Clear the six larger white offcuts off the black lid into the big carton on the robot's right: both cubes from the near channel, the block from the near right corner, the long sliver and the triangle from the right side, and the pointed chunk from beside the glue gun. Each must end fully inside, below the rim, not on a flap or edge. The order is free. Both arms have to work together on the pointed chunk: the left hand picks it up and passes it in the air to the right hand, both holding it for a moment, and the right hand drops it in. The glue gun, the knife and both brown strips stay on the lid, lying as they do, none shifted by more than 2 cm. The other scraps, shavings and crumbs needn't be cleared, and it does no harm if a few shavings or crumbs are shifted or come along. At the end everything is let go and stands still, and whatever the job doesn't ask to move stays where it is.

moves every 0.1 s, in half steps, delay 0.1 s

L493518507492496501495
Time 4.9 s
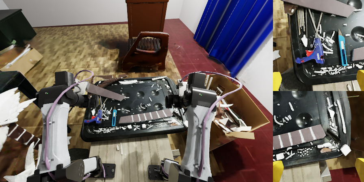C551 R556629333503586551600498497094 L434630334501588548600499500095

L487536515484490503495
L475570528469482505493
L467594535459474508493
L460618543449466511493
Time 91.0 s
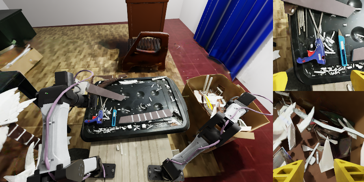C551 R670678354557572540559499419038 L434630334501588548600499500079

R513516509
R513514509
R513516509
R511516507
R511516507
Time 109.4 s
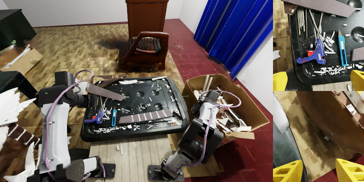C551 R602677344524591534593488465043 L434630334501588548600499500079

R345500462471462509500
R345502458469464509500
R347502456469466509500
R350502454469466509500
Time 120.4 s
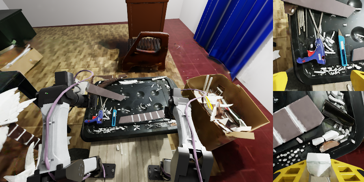C551 R560669333517596524596489474024 L434630334501588548600499500080

R660498555523518486500
R661502561525518488500
R665500565529518489500
R667504566529518489500
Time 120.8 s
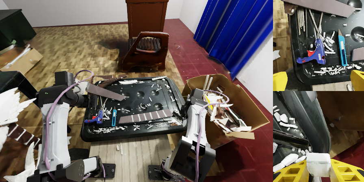C551 R589669336528592529589487457024 L434630334501588548600499500080

R667506568531518487500
R669510568531520487500
R671514566531522487500
R673514564532524485500
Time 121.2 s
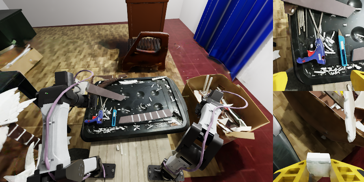C551 R611671340535588533583488445024 L434630334501588548600499500080

R675518562532524485500
R675520560532526485500
R677522558533528487500
R670522554531528487500
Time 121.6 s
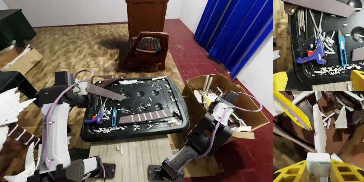C551 R637674346544582537574490433024 L434630334501588548600499500080

R660522549531526487500
R637524541527522490500
R621526537523520492500
R594528529519516494500
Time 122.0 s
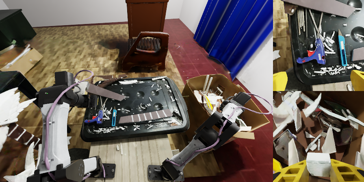C551 R660677351553575539564494423024 L434630334501588548600499500080

R576528523516514495500
R547528514512510497524
R533522513510506499524
R523518512508504499515
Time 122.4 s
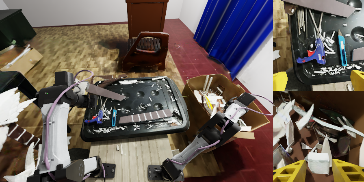C551 R669679353556573539559497420040 L434630334501588548600499500080

R521518512506504497500
R519522510506504499500
R517526510506504499500
R515520511506502499500
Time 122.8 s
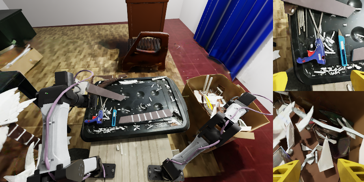C551 R670678353557572540559498419048 L434630334501588548600499500080

R511514513506502499500
R511514513506502499500
R513514513506502499500
R511514513506502499500
R513516513506502499500
R513514513506502497500
R511514513506500497500
R513514513
R511514513
R511516513
R511514513
R511516513
R511516511
R511516511
R503500506
R494486499
R479456488
R466420477506502497500
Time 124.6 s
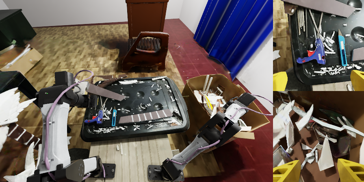C551 R669679353556573539559498419048 L434630334501588548600499500080

R462396474509502495500
R464392475511502495500
R472426481508502497500
R479466486
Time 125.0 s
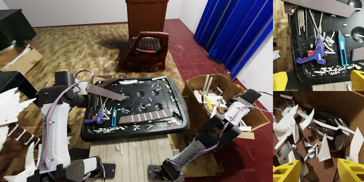C551 R663663348558571541559498419048 L434630334501588548600499500080

R490502495
R500518504500500502500
R503514506
R507510509
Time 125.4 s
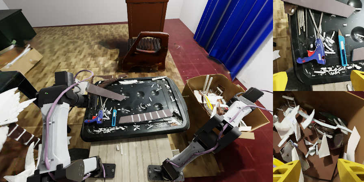C551 R660660347558571540559498419048 L434630334501588548600499500080

R507510507
R507510509
R507510509
R507510509
R507510509
R507510509
R507510509
R507510507
R507508507
R507506507
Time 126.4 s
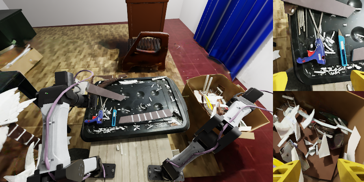C551 R660660347558571540559498419048 L434630334501588548600499500080

R507504507
R506504505
R506506505
R506506505
R506506505
R506506505
R506506505
